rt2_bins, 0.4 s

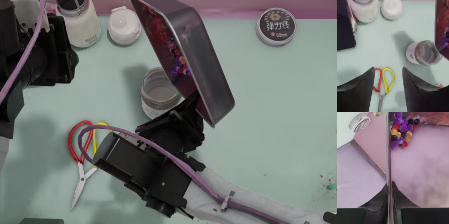R 261 -48 205, 87 -18 -45, 46 61 65, 3. L 305 177 266, 71 -20 -67, -8 -98 20, 41. Camera -1 -12 954, 30 1 -95, 4 -100 0

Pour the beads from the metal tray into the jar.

0 126 132 127 114 122 129 255 128 128 128 128 128 128 135
